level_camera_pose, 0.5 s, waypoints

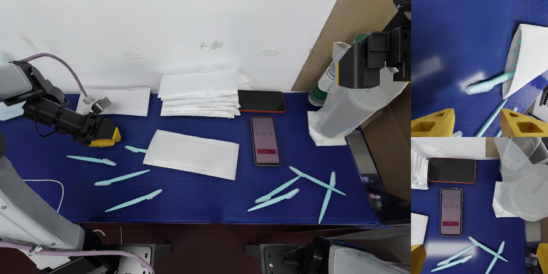R 271 242 230, -1 88 47, 100 0 1, 94. L -263 499 246, 68 73 -8, 72 -69 -6, 36. Camera 541, -1 89 45, 100 1 0
R568560308499588547600500501094 L434625312568573492572431494036

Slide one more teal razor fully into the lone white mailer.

L435626312569571492571430494036
